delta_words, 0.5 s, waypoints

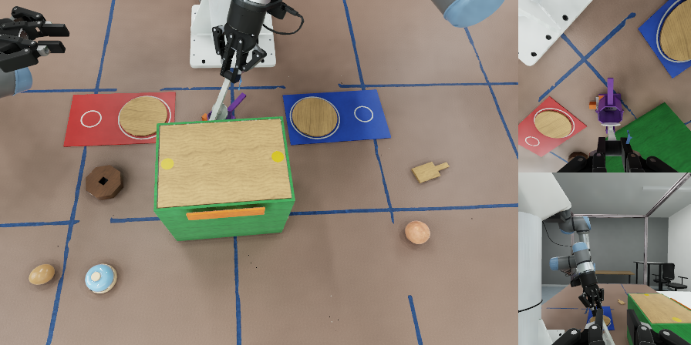R -343 468 473, 100 0 5, 5 -1 -100, 36. L -39 619 534, -25 91 -34, 80 0 -60, 24. Camera 810, 4 91 41, 100 -4 0

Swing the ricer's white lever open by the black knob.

R right 0 open 1 L left 54 up 39 near 72 tipaway 0 close 24
